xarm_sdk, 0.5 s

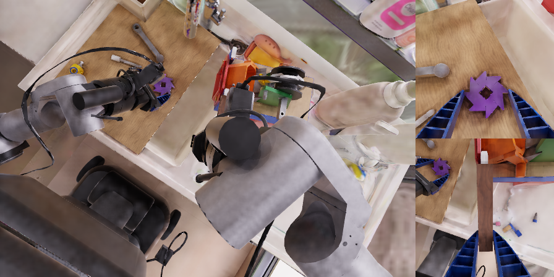R 329 -135 250, 19 8 -98, 41 -91 0, 22. L 409 85 27, 65 -26 -71, -36 -93 1, 69. Camera 249 -71 743, 15 -8 -98, 56 -81 15
right.set_servo_cartesian([329.3, -135.0, 250.2, 179.7, -11.8, 24.0])
right.set_gripper_position(182)
left.set_servo_cartesian([408.7, 84.8, 27.2, 179.5, -44.5, -20.9])
left.set_gripper_position(574)

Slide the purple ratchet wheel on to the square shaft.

right.set_servo_cartesian([349.7, -125.9, 250.4, 179.7, -12.0, 24.0])
right.set_gripper_position(0)
left.set_servo_cartesian([408.6, 84.8, 27.1, 179.5, -44.5, -20.9])
left.set_gripper_position(229)
